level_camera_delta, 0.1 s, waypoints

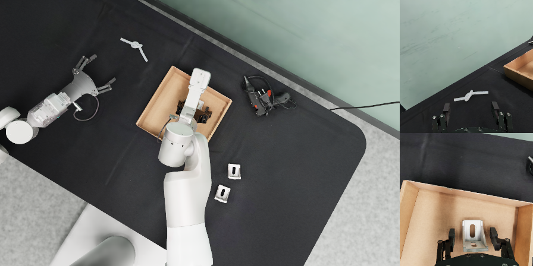R -11 866 139, 16 87 47, 95 0 -32, 58. L -267 808 232, 74 13 66, 59 35 -73, 70. Camera 889, 0 100 7, 100 0 0

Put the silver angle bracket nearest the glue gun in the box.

R498479494501500500501
